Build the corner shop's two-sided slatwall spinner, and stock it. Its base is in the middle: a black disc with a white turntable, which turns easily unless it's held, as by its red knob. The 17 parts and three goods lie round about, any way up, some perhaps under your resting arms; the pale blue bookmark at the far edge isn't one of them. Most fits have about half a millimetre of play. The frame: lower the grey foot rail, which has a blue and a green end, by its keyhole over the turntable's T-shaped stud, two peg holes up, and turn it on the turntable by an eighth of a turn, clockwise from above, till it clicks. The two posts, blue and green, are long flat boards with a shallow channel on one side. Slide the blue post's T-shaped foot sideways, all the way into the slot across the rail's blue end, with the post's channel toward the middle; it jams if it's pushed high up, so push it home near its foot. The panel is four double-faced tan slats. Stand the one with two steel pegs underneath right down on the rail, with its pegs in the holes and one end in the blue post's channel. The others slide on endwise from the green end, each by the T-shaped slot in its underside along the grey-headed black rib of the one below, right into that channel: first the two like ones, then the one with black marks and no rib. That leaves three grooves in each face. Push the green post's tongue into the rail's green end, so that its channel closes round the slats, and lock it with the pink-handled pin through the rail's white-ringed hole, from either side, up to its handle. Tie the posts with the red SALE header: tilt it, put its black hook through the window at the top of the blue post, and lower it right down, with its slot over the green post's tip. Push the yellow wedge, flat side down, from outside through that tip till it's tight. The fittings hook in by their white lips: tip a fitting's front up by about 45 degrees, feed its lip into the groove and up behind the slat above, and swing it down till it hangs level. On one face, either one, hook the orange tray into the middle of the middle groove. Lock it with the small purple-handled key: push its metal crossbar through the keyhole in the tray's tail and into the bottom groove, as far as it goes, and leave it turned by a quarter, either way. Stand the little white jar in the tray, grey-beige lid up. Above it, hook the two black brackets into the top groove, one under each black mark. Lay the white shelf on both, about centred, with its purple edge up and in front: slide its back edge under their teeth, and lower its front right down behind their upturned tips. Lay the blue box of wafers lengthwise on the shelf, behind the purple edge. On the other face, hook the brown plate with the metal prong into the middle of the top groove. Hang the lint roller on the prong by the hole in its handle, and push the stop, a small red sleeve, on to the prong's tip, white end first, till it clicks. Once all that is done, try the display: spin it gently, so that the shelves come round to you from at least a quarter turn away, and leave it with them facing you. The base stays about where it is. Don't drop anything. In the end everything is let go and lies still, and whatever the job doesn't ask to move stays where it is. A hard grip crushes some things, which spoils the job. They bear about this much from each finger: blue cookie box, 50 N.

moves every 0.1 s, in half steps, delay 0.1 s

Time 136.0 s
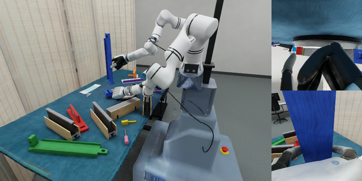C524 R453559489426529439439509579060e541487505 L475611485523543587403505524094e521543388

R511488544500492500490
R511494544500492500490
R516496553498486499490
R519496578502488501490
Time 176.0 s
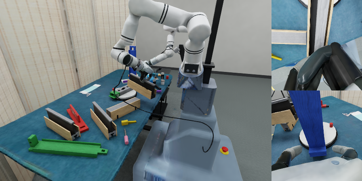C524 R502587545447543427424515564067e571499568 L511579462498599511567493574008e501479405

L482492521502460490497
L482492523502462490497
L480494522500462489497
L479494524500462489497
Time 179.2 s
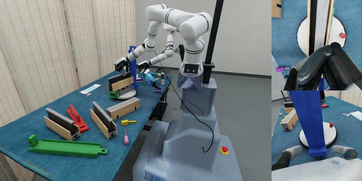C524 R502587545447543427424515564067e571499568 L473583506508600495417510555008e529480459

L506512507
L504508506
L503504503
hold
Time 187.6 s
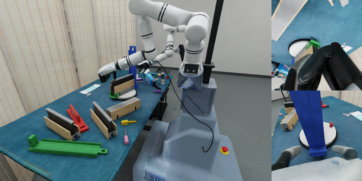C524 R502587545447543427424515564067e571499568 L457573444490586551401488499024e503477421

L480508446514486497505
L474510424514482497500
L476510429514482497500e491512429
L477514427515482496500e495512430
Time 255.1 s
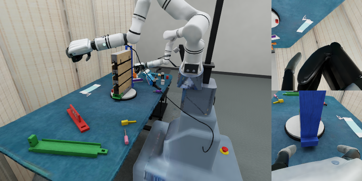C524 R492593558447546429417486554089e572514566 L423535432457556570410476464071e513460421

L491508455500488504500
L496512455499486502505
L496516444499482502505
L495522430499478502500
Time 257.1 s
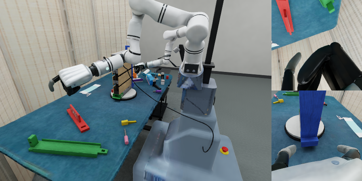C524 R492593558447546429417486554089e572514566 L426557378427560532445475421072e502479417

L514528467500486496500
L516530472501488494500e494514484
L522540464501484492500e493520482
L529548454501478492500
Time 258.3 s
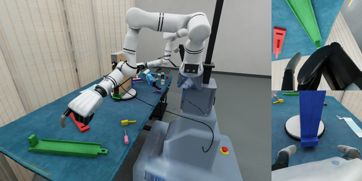C524 R492593558447546429417486554089e572514566 L440582359432573508470483406073e498493413

L524540491504488491500
L522540499506490492500e499520482
L530552502506488487500e500526480
L536560502508484486500
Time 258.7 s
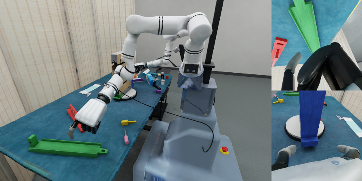C524 R492593558447546429417486554089e572514566 L446592357438579505478489403073e498498410

L523540501506488492500
L517530505505492493500
L518530510504494491500
L516528509504494491500
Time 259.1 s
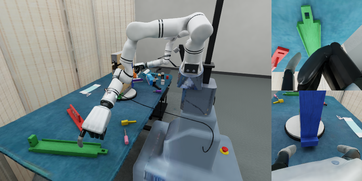C524 R492593558447546429417486554089e572514566 L451601359444583504484494401073e498503409

L513522506505494493500
L511518505504496495500
L509516504502496496500
L508514506
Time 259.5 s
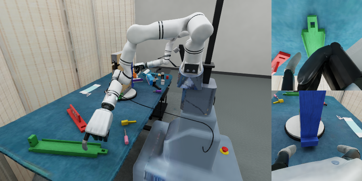C524 R492593558447546429417486554090e572514566 L453605360448585505487498401073e498505408

L509512504502498496500
L510512502502496494500
L507512503
L506508502
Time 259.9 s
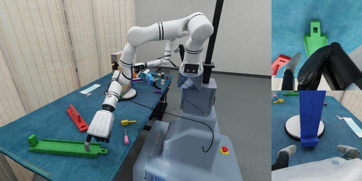C524 R492593558447546429417486554090e572514566 L455607361450587505489499401073e499507408

L503504499
hold
hold
hold
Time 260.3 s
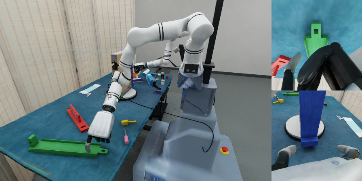C524 R492593558447546429417486554090e572514566 L455608361450587505489499401073e499508408

hold
L493516501
L486528503
L488528503
L489522500
L489518500
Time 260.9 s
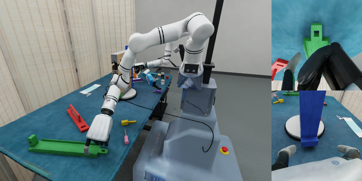C524 R492593558447546429417486554090e572514566 L453613361451587505489499401073e500514408

L491516501
L493514501
L496508500
L496508500
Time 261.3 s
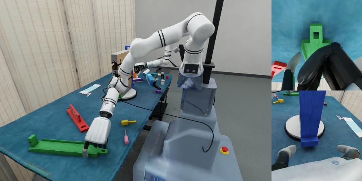C524 R492593558447546429417486554090e572514566 L451616362450587505489499401073e502519409

L494510499
L496512500
L498506499500500500460
L498502499500500500460
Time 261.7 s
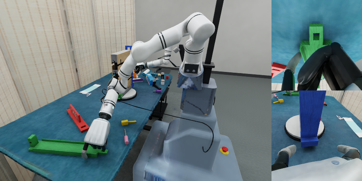C524 R492593558447546429417486554090e572514566 L450618362450587505489499401066e503522409

L498500499501500498460
L500500500500500500460
L500500500502500501460
hold
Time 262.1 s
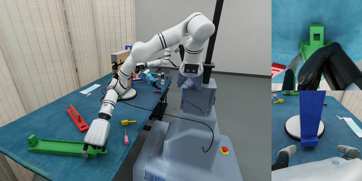C524 R492593558447546429417486554090e572514566 L450618361451587505489499401059e503522409

hold
hold
hold
L499478502
L499456502
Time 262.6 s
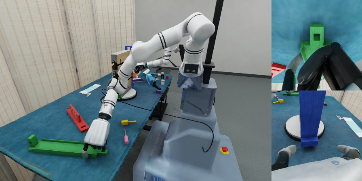C524 R492593558447546429417486554090e572514566 L450618362451587505490500401059e502521408

L492440499
L491436496
L495460496
L495484496
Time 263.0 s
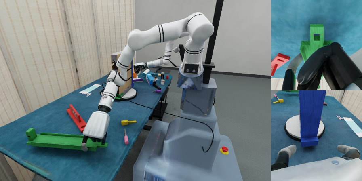C524 R492593558447546429417486554090e572514566 L450608362451587506489501401059e499510408

L498496499
L496496498
L496496498
L496496498
L498496499
L498496499
hold
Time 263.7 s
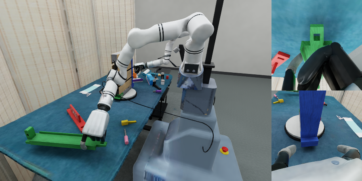C524 R492593558447546429417486554090e572514566 L450607362451587506489501401059e499507407

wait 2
L511488509513504499490
L522476520529510497490
L535470530535514495490
L545472541537514496490
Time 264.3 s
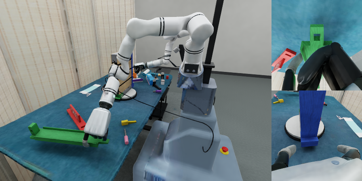C524 R492593558447546429417486554090e572514566 L453604364452586519485513402059e498497403

L532486531523510497490
L530486531519508497490
L542482544525510498490
L542484540525510498490
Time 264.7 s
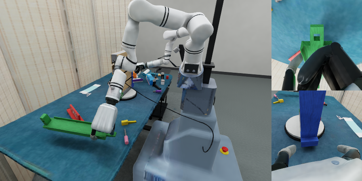C524 R492593558447546429417486554090e572514566 L461600371455581538478531407059e501483396

L544486539523510497490e524462454
L551486544525510498490
L546486544525508498490
L548486545524510495490
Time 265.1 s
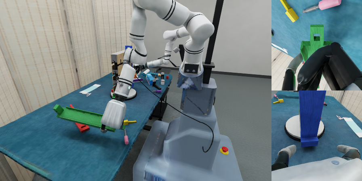C524 R492593558447546429417486554090e572514566 L470596379459574554473546416059e506475388

L551486548525510498490
L551486548525510498490
L554488547526510496490
L553486549525508498490
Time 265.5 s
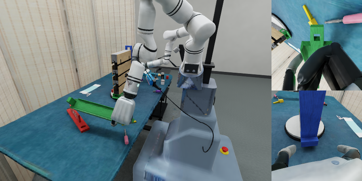C524 R492593558447546429417486554090e572514566 L480593389465564568468560427059e512470379

L555488550525510498490
L554490552525510498490
L553490549526510496490
L555490550526510496490
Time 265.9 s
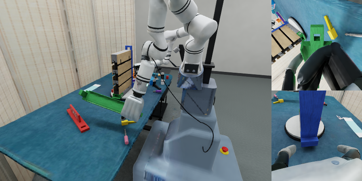C524 R492593558447546429417486554090e572514566 L490591398471551581465573441059e519469370

L555492550525510498490
L556494552527510498490
L554494552525510498490
L556496552526510496490
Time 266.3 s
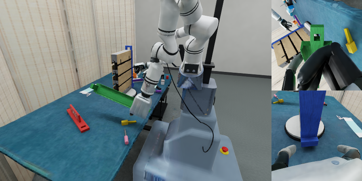C524 R492593558447546429417486554090e572514566 L501590408477537590462582457059e526472361

L558498553528510497490
L553500549526508496490
L550504550528508497490
L546508546527510498490
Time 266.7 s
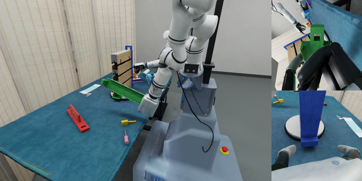C524 R492593558447546429417486554090e572514566 L512590417484520597461589475059e534480352

L542508540523508497490
L528504527514504497490
L521506522513504499490
L517510521513506499490
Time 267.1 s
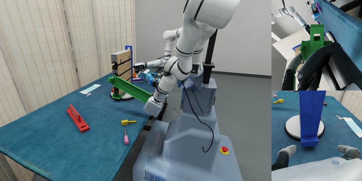C524 R492593558447546429417486554090e572514566 L519591423489508599461591488059e542489347

L517510521514504497490
L514508519512504498490
L513506514510504498490
L512504514509504499490
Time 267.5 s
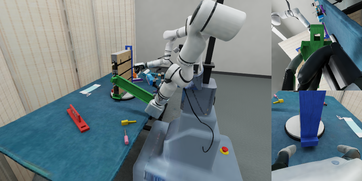C524 R492593558447546429417486554090e572514566 L522594426492501600462592496059e546496345

L512504514509502499490
L511504516509502499490
L510504513507502499490
L505500509
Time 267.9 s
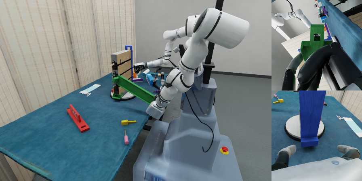C524 R492593558447546429417486554090e572514566 L523596428494496600462593501059e548500345

L502496505
L502496505
L502496505
L502496505
L502496505
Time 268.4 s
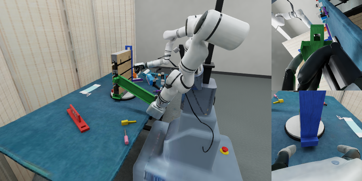C524 R492593558447546429417486554090e572514566 L524596428494495600462593502059e549501344

L500498504
hold
hold
hold
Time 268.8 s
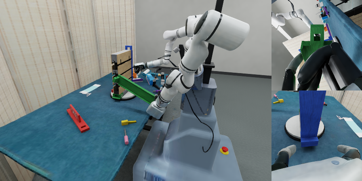C524 R492593558447546429417486554090e572514566 L524596429494495600463593503059e549501344

hold
R502504481493510491500
R503510462486520481500
R513502454479522478500
R526496459480522476500
R536490468481522474496
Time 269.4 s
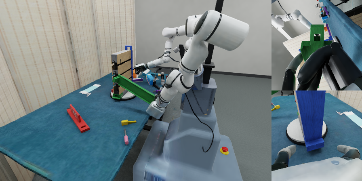C524 R495594551444547432424503565090e569508565 L524596429494495600462593503059e548501344

R538488466481520474500
R537494466478516475495
R533502458475514478500
R523510447471512481500
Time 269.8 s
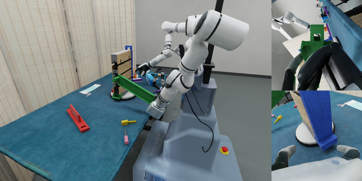C524 R503594544443547433436526572088e566499564 L524596429494495600462593503059e548501344

R513516434469508482500
R502516429469504487500
R498514429470504489500
R496512444477502492500
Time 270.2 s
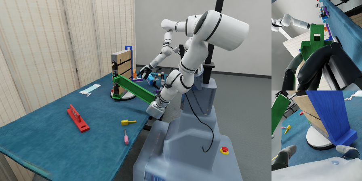C524 R505597532444538426445549567087e564497563 L524596429494495600462593503059e548501344

R495510441478500495500e498516499
R491508435474502495500e498520499
R493508436475502493500
R490504437476500494500
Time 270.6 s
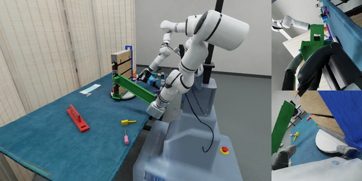C524 R504599519445527421448562558087e563500562 L524596429494495600462593503059e548501344

R486500431475500498500
R488500432475498498500
R489498434475498498500
R485494433473500497500
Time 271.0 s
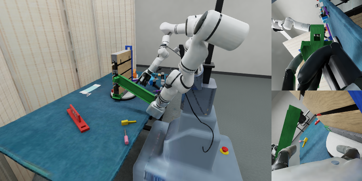C524 R502599506446514417449573546087e562504560 L524596429494495600462593503059e548501344

R487492434475500498500
R486490435475500498500
R487486434472498499500
R488486436474498500500
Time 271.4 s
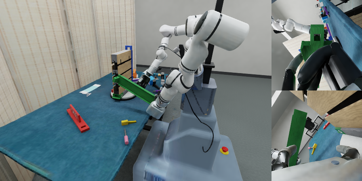C524 R499597492446500416450581532087e561509559 L524596429494495600462593503059e548501344

R488484438475500498500
R485478435474500500500
R486480442476500500500
R488478442474500500500
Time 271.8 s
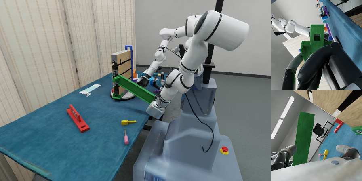C524 R496593479446484417451585516087e561516557 L524596429494495600462593503059e548501344

R487476444474500500500
R487476449477498499500
R491486470487500501500
R492486477488500502500
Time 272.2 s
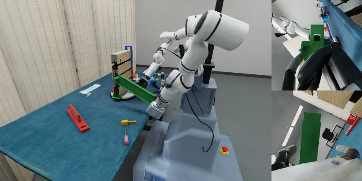C524 R494589469446471421451587502087e562522555 L524596429494495600462593503059e548501344

R494486478487500499500
R494486478487500499500
R495490481489500500500
R496492485492500499500
